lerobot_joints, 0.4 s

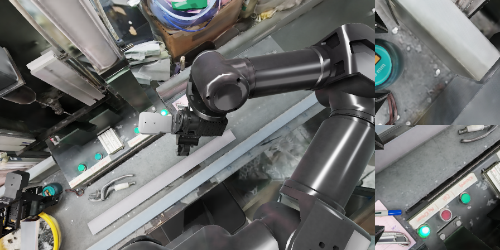R joints -93 -68 88 -135 -135 72 -42, 283 -173 182, 15 22 -96, 82 -58 0, 95. L joints 58 114 25 -110 80 38 -9, 396 353 23, 18 -19 -97, -72 -69 0, 78. Camera 199 -150 759, 16 -11 -98, -55 -83 0
{"right_j1.pos": -93.4, "right_j2.pos": -68.1, "right_j3.pos": 88.0, "right_j4.pos": -135.1, "right_j5.pos": -135.2, "right_j6.pos": 72.5, "right_j7.pos": -41.7, "right_grip.pos": 88, "left_j1.pos": 57.8, "left_j2.pos": 114.3, "left_j3.pos": 24.9, "left_j4.pos": -109.9, "left_j5.pos": 79.8, "left_j6.pos": 37.9, "left_j7.pos": -9.2, "left_grip.pos": 73}

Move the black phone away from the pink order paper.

{"right_j1.pos": -93.4, "right_j2.pos": -68.1, "right_j3.pos": 88.0, "right_j4.pos": -135.1, "right_j5.pos": -135.2, "right_j6.pos": 72.5, "right_j7.pos": -41.7, "right_grip.pos": 89, "left_j1.pos": 45.8, "left_j2.pos": 109.6, "left_j3.pos": 23.5, "left_j4.pos": -115.7, "left_j5.pos": 79.6, "left_j6.pos": 47.6, "left_j7.pos": -12.0, "left_grip.pos": 74}
